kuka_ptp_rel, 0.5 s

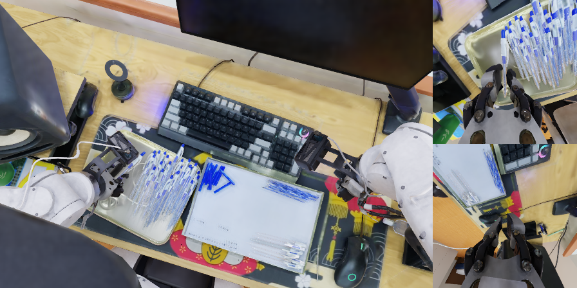R joints 59 -49 -74 -100 3 -38 41, 409 -321 189, 3 8 -100, 96 -29 0, 10. L joints 76 -38 -41 -132 61 32 -67, 297 166 55, 44 -13 -89, -47 -88 -10, 8. Camera 205 -112 958, 25 8 -96, 31 -95 0

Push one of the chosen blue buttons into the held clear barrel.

R: PTP_REL {A1 0.12, A2 0.03, A3 -0.13, A4 -0.09, A5 -0.01, A6 0.05, A7 -0.12}
R: GRIP(10.0)
L: PTP_REL {A1 0.36, A2 -6.23, A3 -1.95, A4 8.38, A5 -4.53, A6 4.28, A7 -1.76}
L: GRIP(0.0)
